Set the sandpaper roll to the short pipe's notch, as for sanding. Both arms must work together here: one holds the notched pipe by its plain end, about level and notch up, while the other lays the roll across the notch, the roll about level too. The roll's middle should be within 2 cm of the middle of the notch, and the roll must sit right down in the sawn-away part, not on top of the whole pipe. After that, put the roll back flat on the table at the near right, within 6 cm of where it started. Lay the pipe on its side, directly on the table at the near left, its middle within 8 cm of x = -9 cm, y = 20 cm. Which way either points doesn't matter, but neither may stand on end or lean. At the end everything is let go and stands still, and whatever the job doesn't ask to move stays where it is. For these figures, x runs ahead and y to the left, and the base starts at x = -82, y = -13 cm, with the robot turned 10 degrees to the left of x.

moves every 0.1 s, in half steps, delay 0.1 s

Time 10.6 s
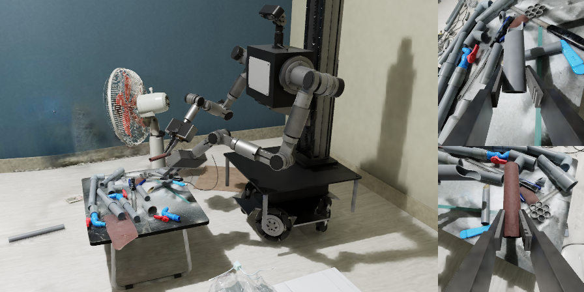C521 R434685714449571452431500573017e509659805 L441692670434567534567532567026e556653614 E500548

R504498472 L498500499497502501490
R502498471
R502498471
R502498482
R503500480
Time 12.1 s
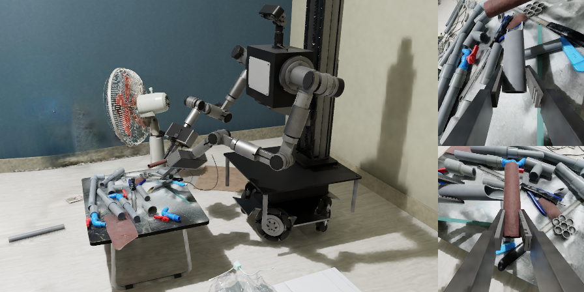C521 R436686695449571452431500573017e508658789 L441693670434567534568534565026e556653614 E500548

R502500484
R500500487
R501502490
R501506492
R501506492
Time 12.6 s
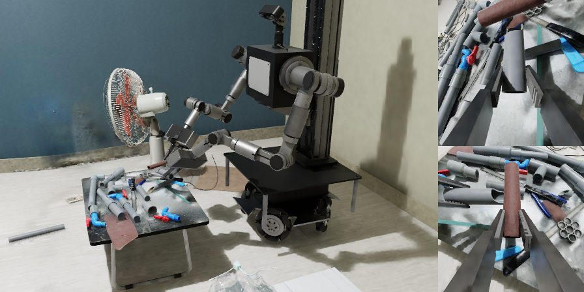C521 R436686692449571452431500573017e507657786 L441693670434567534568534565026e557653614 E500548

R501506492
R500506494
R499504496
R501504496
R502504494
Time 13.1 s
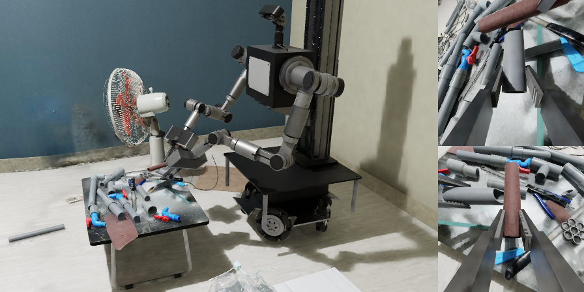C521 R436688690449571452431500573016e508657785 L441693670434567534568534565026e557653614 E500548

R500504494
R499502496
R501504498
R500506500
R500506500
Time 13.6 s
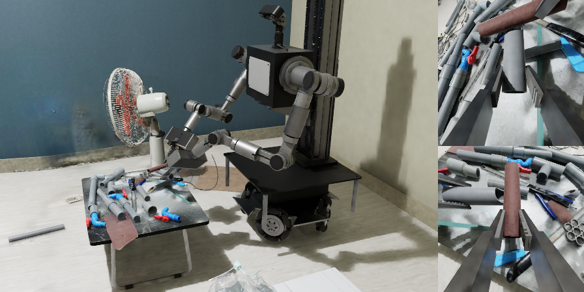C521 R436689689449571452431500573016e508657785 L441693670434567534568534565026e557653614 E500548

R500508500
R500508500
R500508500
hold
hold
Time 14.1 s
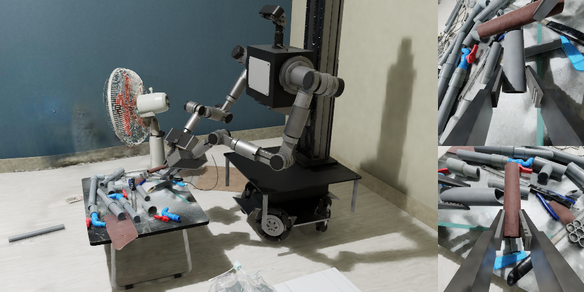C521 R436690688448570451431500572017e508657785 L442693670434567534568534565026e557653614 E500548

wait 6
R500494506 L507500492
R501488515 L515500482
R500486519 L519502477
R498490516 L515502482
R499498521498504499490 L513504481
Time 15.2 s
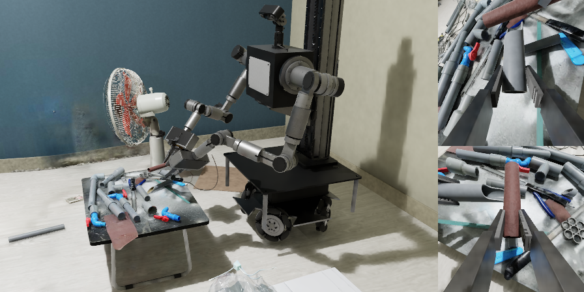C521 R436688691449571452431500573017e508658787 L444692667434567534568534565026e559654611 E500548

R500506525 L514506477503500497490
R499508527500504500490 L515506476504500495490
R499506527502506501490 L515504476504500495490
R499506527 L515504476
R498506525500504500490 L515506476503500497490
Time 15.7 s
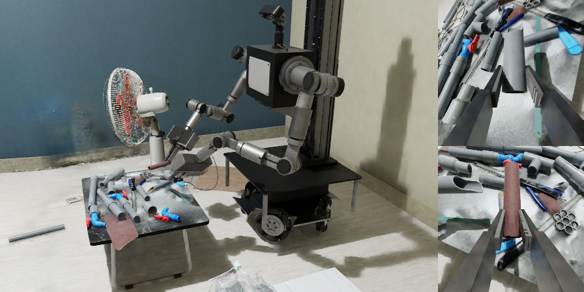C521 R436689698447571453434500575017e511659791 L448693661435567537569530566026e562654606 E500548

R498504518 L510504482
R500504517500504500490 L510504482501500496490
R500508525500506500490 L512506479504500495490
R499508527500506500490 L513506475504500495490
R499508527500506500490 L514504473504500495490
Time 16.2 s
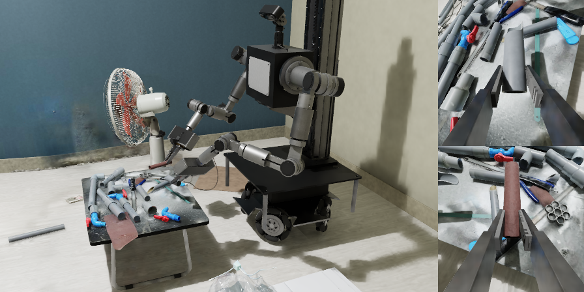C521 R436691704445571456437500578017e513660795 L451695656438568539570526567026e565653600 E500548

R499508527500506500490 L514506473504500495490
R499508527500506500490 L513506475504500495490
R498504516 L508504484
R498504516499504502490 L509504482503500497490
R498506523499506502490 L512504479506500496490
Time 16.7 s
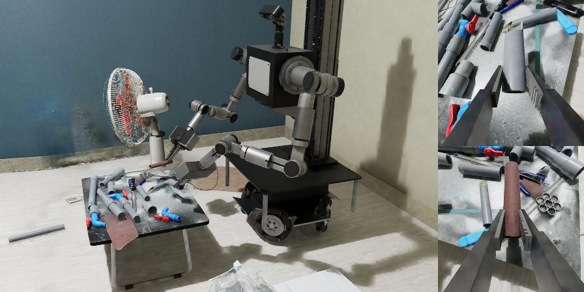C521 R436693710443571459441500581017e516661799 L455696650441570541571521567026e567652594 E500548

R499508527500506500490 L513504475505500493490
R499508527500506500490 L513504475504500495490
R499508527500506500490 L511504474504500495490
R499508527500506500490 L514506473504500495490
R498504518 L508504484
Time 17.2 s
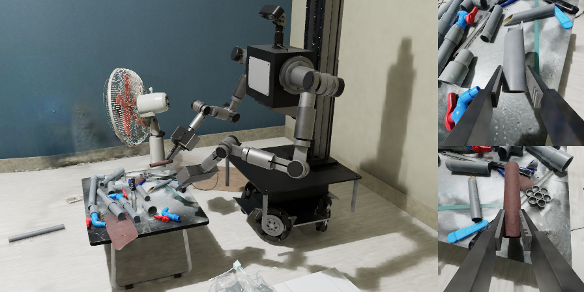C521 R436695717441571462446500584017e519662802 L458697644444570544572514568026e569649589 E500548

R498506518500504500490 L510504482503500497490
R498506523500506500490 L512504477506500496490
R500508525500508500490 L513506475505500493490
R499508527500508500490 L512506477505500493490
R499508527500506500490 L513504475504500495490
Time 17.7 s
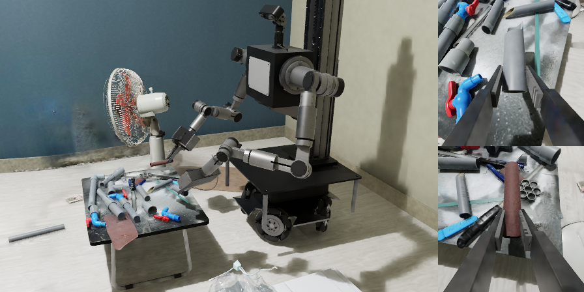C521 R435697723439571465451500587017e522662805 L461698638447570547572509568026e570647584 E500548

R499508527500506500490 L513504475504500495490
R500504519 L508504484
R500506517 L508506484503500497490
R499510521500504500490 L512510479
R498512525 L513510475503500497490
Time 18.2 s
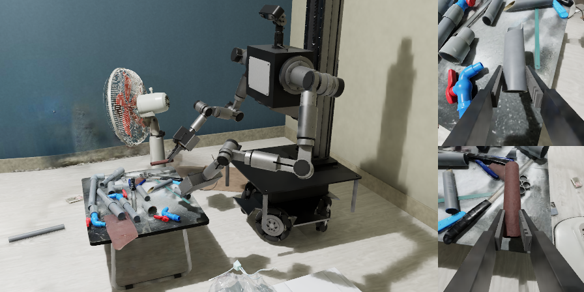C521 R435699729437571468454500589017e525662809 L463699633449571550573504568026e572645580 E500548

R498512525500504500490 L514510477
R500512525 L512510477503500497490
R500512523500504500490 L513512475504500495490
R498508516 L508506484
R500510513 L506510489
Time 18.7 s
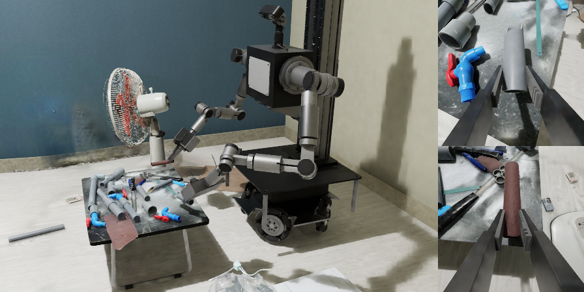C521 R435702735436571470457500590017e527662813 L467702627452571552573500569026e574643576 E500548

R499514515 L507516487
R500516513 L508516488
R500514511 L508514488
R499512510 L506514489
R499510510 L505512491
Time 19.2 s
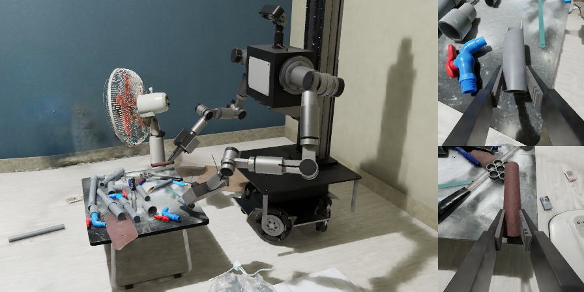C521 R435705738436571470458500591017e528661816 L468705624452570552573500568026e575643576 E500548

R499510510 L505510491
R499510508 L505510491
R499508508 L505510493
R501506504 L504508495
R501506503 L501508496
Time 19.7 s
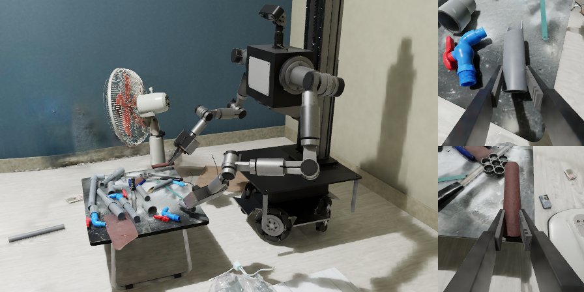C521 R434708740436571470458500591017e529661818 L469707622452570552573500568026e576643576 E500548

R501506503 L501508498
R499508502 L503508499
R499508502 L501506498
R500506500 L501506498
R500506500 L501506498
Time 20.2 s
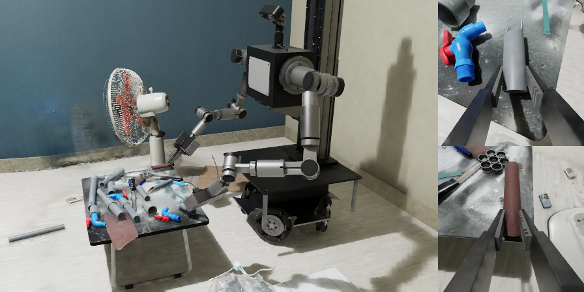C521 R434710741436571470458500591017e530661819 L469710621452571552573500568026e577644576 E500548

R499506502 L502508501
R499506502 L502508501
R500506500 L501508498
R500506500 L501508498
R499506502 L501506498
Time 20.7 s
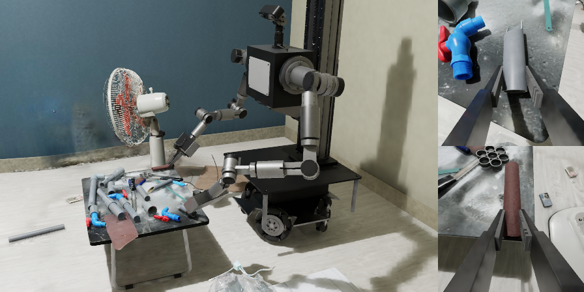C521 R434712741436571470458500591017e530661819 L470711621452571552573500568026e577644576 E500548

R499506502 L501506498
L502504501
hold
hold
hold
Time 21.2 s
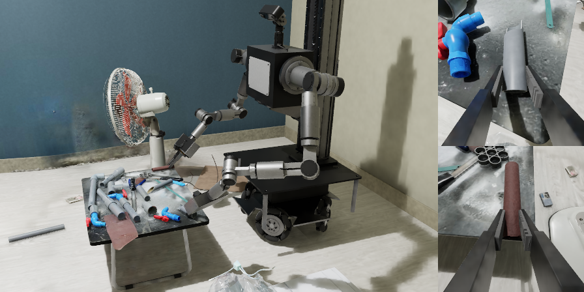C521 R434713741436571470458500591017e530661819 L470713621452571552573500568026e577644577 E500548

hold
R500500500500500500524 L500500500500500500522
R501500498500500500524 L500500500500500500522
R500500500500500500518 L500500500500500500517
R500500500500500500505
hold
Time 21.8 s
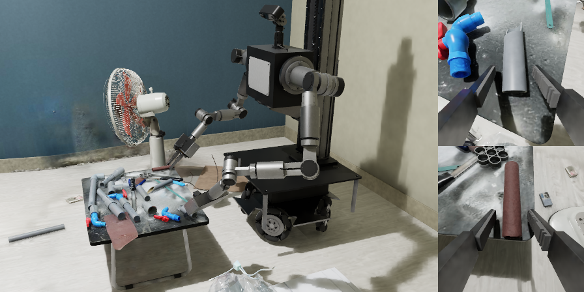C521 R434713741436571470458500591040e530661819 L470713621452571552573500568047e577644576 E500548

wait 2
R504486501 L503486497
R507472505 L505470493
R521454512 L515454482
R534440516 L527442471
R539438516 L531440466
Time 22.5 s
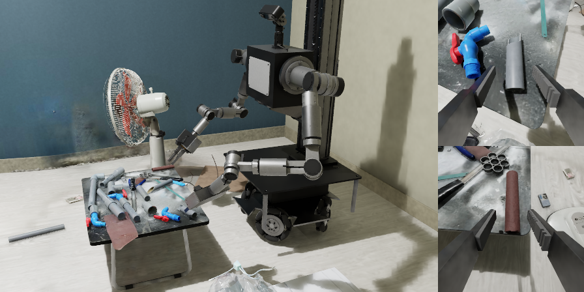C521 R438705743436570470458500591040e531660821 L471704619451570552573500569047e579642573 E500548

R542444519 L534444465
R523470512 L517472481
R505494504 L505494493
hold
hold
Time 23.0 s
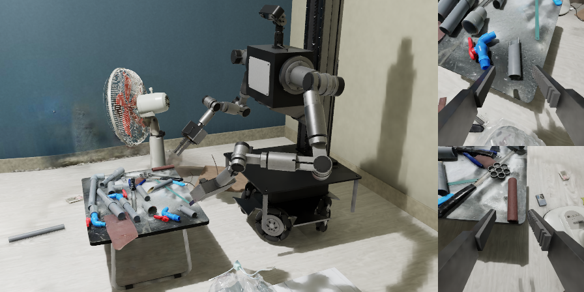C521 R444696746436570470458500591040e535659824 L476695613451570551573501569047e585637567 E500548

hold
hold
hold
hold
hold
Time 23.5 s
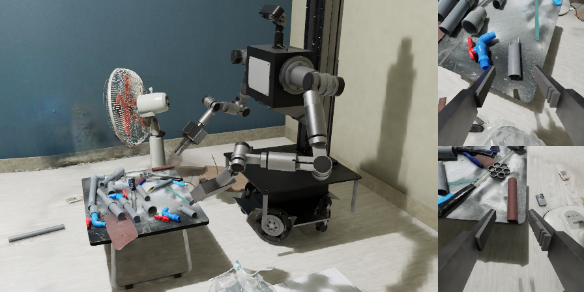C521 R444696746436570470458500591040e535659824 L476695613451570552573500569047e585637567 E500548

hold
hold
hold
hold
hold
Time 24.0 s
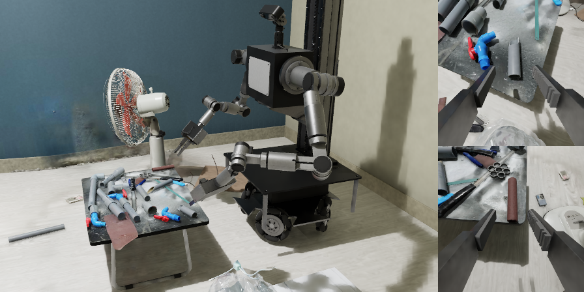C521 R444696746436570470458500591040e535659824 L476695613451570552573500569047e585637567 E500548

done
